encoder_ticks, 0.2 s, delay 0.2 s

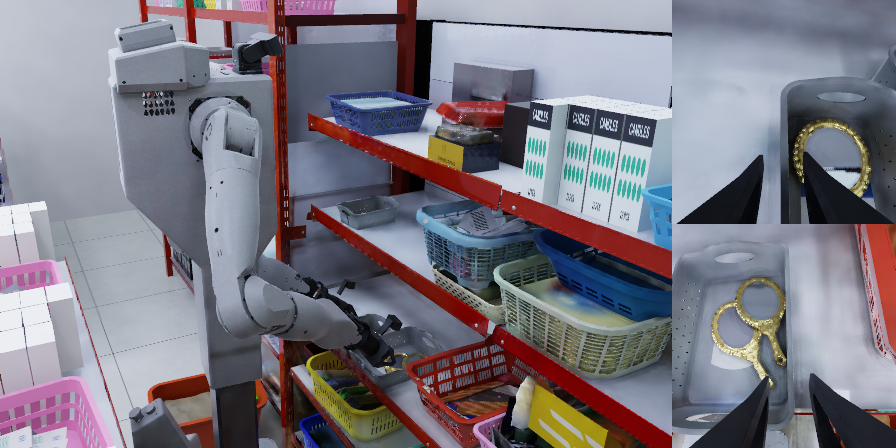R joints 21 -53 30 104 -59 -8 -20, 389 -291 100, 69 18 -70, 11 -98 -14, 32. L joints -12 15 -38 -90 36 7 -36, 425 36 51, 77 -4 -64, 9 -98 16, 31. Camera -302 -1632 1050, 35 87 -34, 93 -37 0
2282,1445,2386,3236,1375,1958,1825,32,1907,2214,1621,1028,2461,2129,1639,31

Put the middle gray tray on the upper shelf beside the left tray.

2282,1445,2386,3236,1375,1958,1825,33,1913,2209,1621,1040,2458,2122,1643,0
